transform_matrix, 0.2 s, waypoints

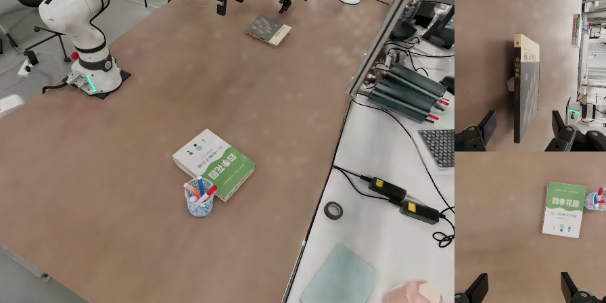R 561 -502 484, -2 -3 -100, -8 -100 3, 88. L 473 365 93, -11 -89 -43, -4 -43 90, 72. Camera 858 -1155 848, -21 54 -81, 89 45 7
right matrix: 0.997 -0.076 -0.020 0.561 -0.076 -0.997 -0.027 -0.502 -0.018 0.029 -0.999 0.484; gripper: 0.088
left matrix: 0.993 -0.038 -0.114 0.473 -0.119 -0.431 -0.895 0.365 -0.015 0.902 -0.432 0.093; gripper: 0.072

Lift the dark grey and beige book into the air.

left matrix: 0.993 -0.054 -0.107 0.482 -0.119 -0.356 -0.927 0.357 0.012 0.933 -0.360 0.085; gripper: 0.071
